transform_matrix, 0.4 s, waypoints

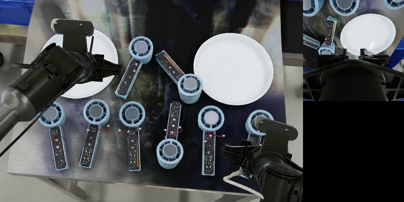R 156 -222 77, 46 -13 -88, 30 95 2, 45. L 329 144 136, 45 -4 -89, 8 100 -1, 29. Camera -20 13 859, 35 -1 -94, 0 -100 1
right matrix: -0.837 0.296 0.460 0.156 0.269 0.955 -0.125 -0.222 -0.476 0.019 -0.879 0.077; gripper: 0.045
left matrix: -0.889 0.077 0.451 0.329 0.065 0.997 -0.042 0.144 -0.453 -0.008 -0.891 0.136; gripper: 0.029

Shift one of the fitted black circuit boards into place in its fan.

right matrix: -0.814 0.293 0.501 0.164 0.258 0.956 -0.141 -0.217 -0.521 0.015 -0.854 0.082; gripper: 0.046
left matrix: -0.940 -0.016 0.341 0.308 -0.010 1.000 0.020 0.263 -0.341 0.015 -0.940 0.116
